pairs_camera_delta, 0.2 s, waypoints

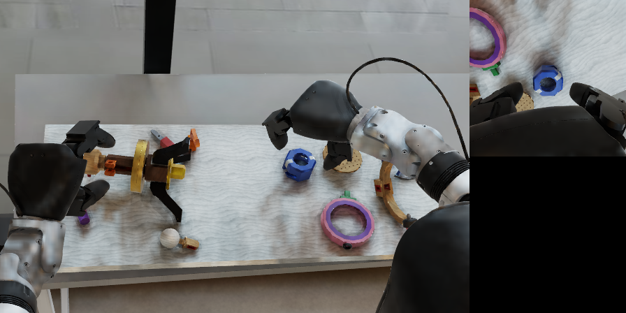R 100 -5 890, -13 62 78, -91 -39 16, 59, tips -24 63 126, -23 131 118, -53 60 56. L -166 10 771, 38 -15 91, 17 -96 -23, 42, tips 4 57 129, 4 108 133, 42 40 58. Camera 780, 14 -61 -78

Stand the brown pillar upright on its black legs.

R: position x=+0 y=+0 z=+0 rotation rx=-0.2 ry=-0.1 rz=+0.2 grip=+5 thumb thumb_x=+0 thumb_y=+1 thumb_z=+0 index index_x=+0 index_y=-2 index_z=+0 middle middle_x=+0 middle_y=+0 middle_z=+0 | L: position x=-6 y=+7 z=+33 rotation rx=+0.5 ry=-7.6 rz=-1.8 grip=-4 thumb thumb_x=+0 thumb_y=-1 thumb_z=+0 index index_x=+0 index_y=+1 index_z=+0
